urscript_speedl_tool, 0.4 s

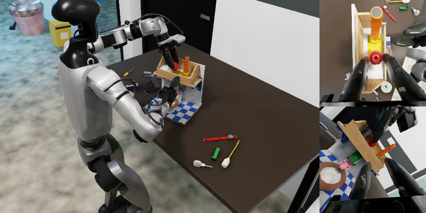R 65 604 964, 41 -14 90, 32 -90 -28, 31. L 61 570 1061, 40 88 -25, -52 0 -86, 32. Camera 783, 0 60 80, 100 0 0

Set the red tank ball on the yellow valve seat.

speedl(in_tool([0.001, -0.001, 0.001, 0.00, 0.00, 0.00]), a=5) # right
rq_move(147) # right
speedl(in_tool([-0.013, -0.003, 0.017, 0.00, -0.01, 0.00]), a=5) # left
rq_move(255) # left
